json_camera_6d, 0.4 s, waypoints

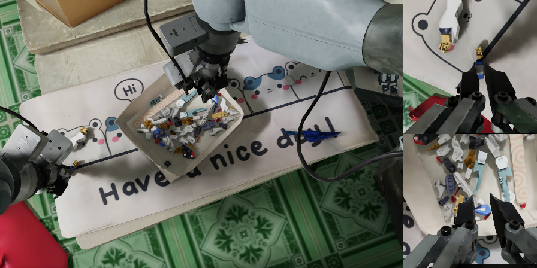R 2 -72 987, -10 43 89, -46 -82 34, 17. L -253 69 989, 17 0 98, 81 56 -14, 9. Camera 980, 0 -30 -95
{"right": {"position": [0.002, -0.072, 0.987], "rotation": [-0.883, 0.375, -0.284, -0.459, -0.819, 0.344], "gripper": 0.017}, "left": {"position": [-0.253, 0.069, 0.989], "rotation": [0.553, -0.827, -0.097, 0.814, 0.562, -0.145], "gripper": 0.009}}

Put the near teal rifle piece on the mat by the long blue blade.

{"right": {"position": [-0.003, -0.051, 1.026], "rotation": [-0.881, 0.377, -0.285, -0.461, -0.817, 0.346], "gripper": 0.017}, "left": {"position": [-0.254, 0.068, 0.989], "rotation": [0.554, -0.827, -0.097, 0.814, 0.562, -0.144], "gripper": 0.024}}
